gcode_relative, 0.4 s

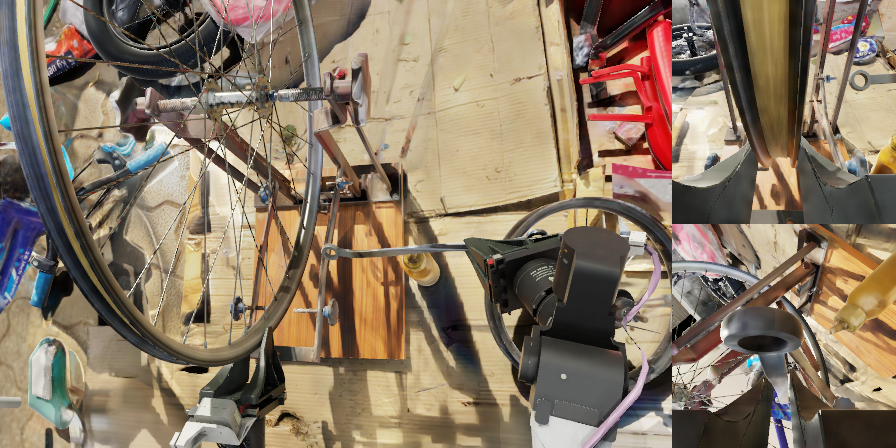R 422 -188 264, 64 38 -67, -71 -6 -71, 12. L 295 105 278, 99 0 15, 0 -100 -2, 28. Camera 304 -209 958, 20 29 -94, 5 -96 -28

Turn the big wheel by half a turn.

T1 G91 G1 X-0.1 Y0.1 Z0.5 A0.0 B0.0 C0.0 S0.0
T2 G91 G1 X-13.2 Y1.0 Z46.3 A-0.3 B0.2 C-0.1 S24.2
